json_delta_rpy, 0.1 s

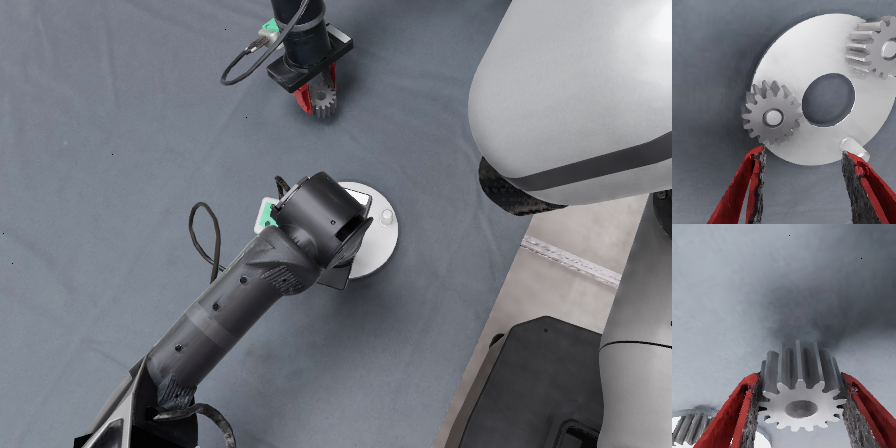R 408 -202 50, -21 9 -97, -37 -93 0, 42. L 284 -15 80, 5 -26 -97, 14 -96 26, 39. Camera 179 217 814, 16 -32 -93, -90 -44 0

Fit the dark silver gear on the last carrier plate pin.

{"right": {"position": {"x": -16.9, "y": 14.5, "z": 6.3}, "rotation": {"roll": 0.0, "pitch": -0.6, "yaw": -0.4}, "grip": 0.29}, "left": {"position": {"x": -4.6, "y": -0.2, "z": -0.7}, "rotation": {"roll": -2.8, "pitch": -5.0, "yaw": -3.4}, "grip": 0.18}}
